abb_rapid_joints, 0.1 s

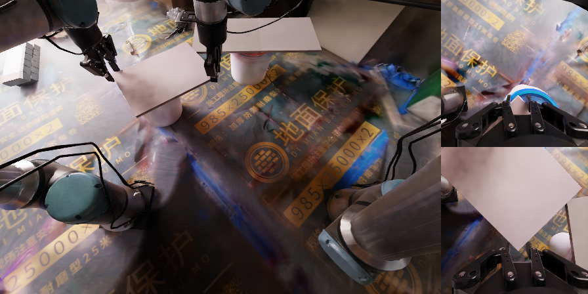R joints 126 -75 88 -102 -90 135, 397 69 238, 0 -1 -100, 99 -16 0, 41. L joints 73 -104 117 -102 -89 82, 397 410 239, -1 2 -100, 99 -15 -1, 41. Camera -64 32 651, 43 3 -90, 2 -100 -2
T_ROB_R: MoveAbsJ [125.9,-75.0,87.9,-102.2,-90.2,135.4], vmax, fine, tool0;
T_ROB_R: g_MoveTo 41.5;
T_ROB_L: MoveAbsJ [73.4,-104.1,117.1,-102.2,-89.3,82.4], vmax, fine, tool0;
T_ROB_L: g_MoveTo 40.7;

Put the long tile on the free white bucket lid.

T_ROB_R: MoveAbsJ [127.8,-73.1,85.2,-102.0,-90.0,139.8], vmax, fine, tool0;
T_ROB_R: g_MoveTo 40.5;
T_ROB_L: MoveAbsJ [76.6,-101.7,115.3,-103.5,-89.6,88.6], vmax, fine, tool0;
T_ROB_L: g_MoveTo 40.4;
